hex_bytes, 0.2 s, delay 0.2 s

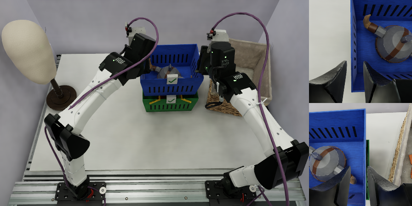R 186 623 582, -9 38 92, 99 10 6, 26. L -56 629 569, 2 56 83, 100 -6 2, 25. Camera 941, 0 85 53, 100 0 0

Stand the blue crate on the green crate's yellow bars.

7F18027AE800800800BA87E37F77B8800800800BAF
